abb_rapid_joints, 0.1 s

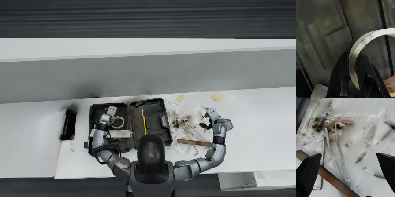R joints -47 -75 1 23 9 52 84, 311 -334 167, 46 30 -84, 50 -87 -4, 82. L joints -72 62 -45 30 -64 72 -7, 348 270 46, 34 -1 -94, -20 -98 -7, 11. Camera -117 32 1144, 51 0 -86, 2 -100 2
T_ROB_R: MoveAbsJ [-46.9,-75.1,1.1,23.4,8.9,51.6,83.8], vmax, fine, tool0;
T_ROB_R: g_MoveTo 81.8;
T_ROB_L: MoveAbsJ [-72.1,62.4,-45.3,30.1,-64.0,71.9,-7.0], vmax, fine, tool0;
T_ROB_L: g_MoveTo 10.6;

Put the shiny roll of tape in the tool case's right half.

T_ROB_L: MoveAbsJ [-80.9,65.4,-46.8,24.9,-64.3,80.0,-10.2], vmax, fine, tool0;
T_ROB_L: g_MoveTo 0.0;
